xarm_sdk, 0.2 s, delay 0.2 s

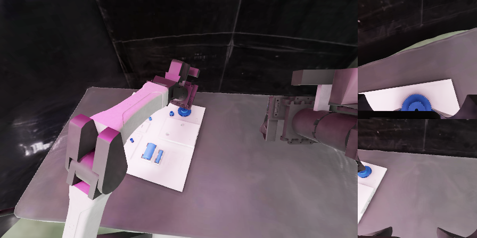R 330 -247 215, 73 1 -69, 1 -100 0, 74. L 548 5 59, 61 -28 -74, -41 -91 0, 48. Camera 117 -6 566, 57 5 -82, 4 -100 -3
right.set_servo_cartesian([329.9, -246.9, 215.0, -180.0, -46.7, 0.8])
right.set_gripper_position(850)
left.set_servo_cartesian([548.3, 4.7, 59.2, 179.9, -42.1, -24.1])
left.set_gripper_position(556)

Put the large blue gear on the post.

right.set_servo_cartesian([329.9, -246.9, 214.8, -180.0, -46.6, 0.8])
left.set_servo_cartesian([547.0, 5.4, 34.4, 179.9, -39.3, -24.1])
left.set_gripper_position(550)
